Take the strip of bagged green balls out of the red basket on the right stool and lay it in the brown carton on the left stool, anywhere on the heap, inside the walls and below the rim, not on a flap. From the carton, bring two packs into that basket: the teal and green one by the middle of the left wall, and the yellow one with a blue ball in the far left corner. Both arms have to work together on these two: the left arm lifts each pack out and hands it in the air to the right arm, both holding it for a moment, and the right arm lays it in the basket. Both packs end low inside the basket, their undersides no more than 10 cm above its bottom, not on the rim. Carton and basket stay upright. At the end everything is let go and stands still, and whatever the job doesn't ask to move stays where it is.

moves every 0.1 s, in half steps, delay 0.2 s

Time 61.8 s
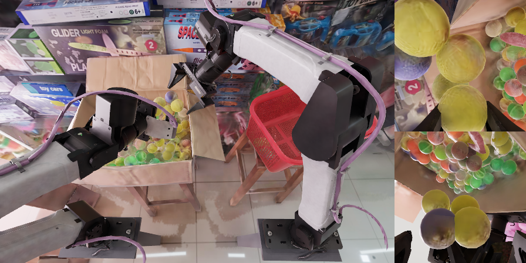C559 R484603340432571484557538427089 L465609338522553582477584451032

R484506504
R486510503
R486508503
R483508502
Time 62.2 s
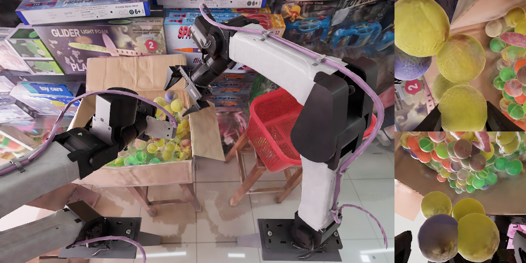C559 R481605340431570484556539427089 L465609338522553582477584451032

R488508502
R492506502
R496502505
R497502504
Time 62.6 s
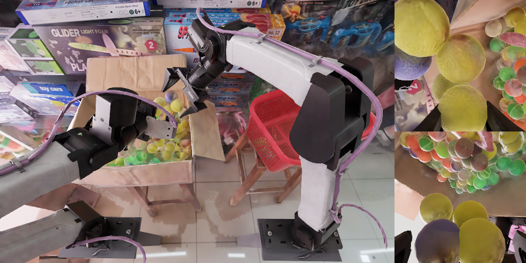C559 R479606340430570485556540427089 L465609338522553582477584451032

R497500504
R497500504
hold
R498500501500500500460
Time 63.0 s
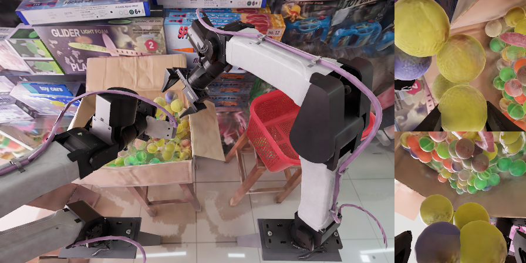C559 R479606340430570485556540427089 L465609338522553582477584451032

R498500501500500500460
R500500500500500500460
R500500500500500500460
R500498500500500500460
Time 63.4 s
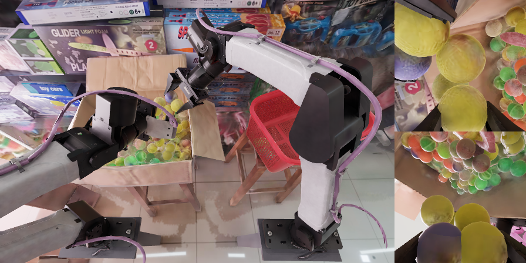C559 R479606340430570485556541427059 L465609338522553582478584451032

R500498500500500500460
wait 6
L500500500500500500532
L500498500500500500532
L500498500500500500526
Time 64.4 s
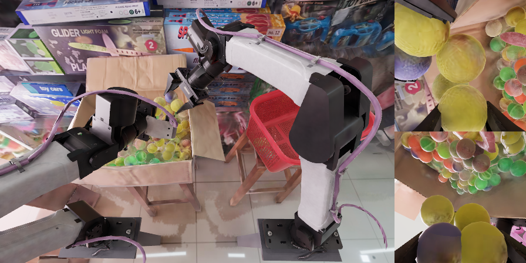C559 R479606340430570485556540427059 L465609338522553582478584451036

hold
L497498490
L495494482
R510496501502500499490 L484472463
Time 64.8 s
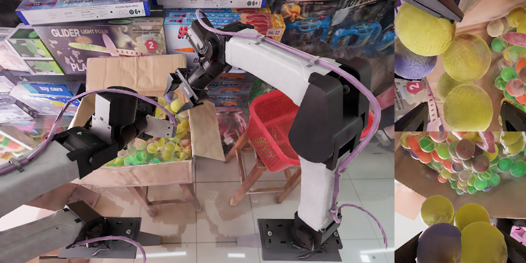C559 R479607340430570485556540427059 L465609339522553582478585452062

R518496504503500496490 L477454449
R518498504 L478464460
R532496505506500494490 L474462464495498503500
R546496509508500493490 L469468467489498506500
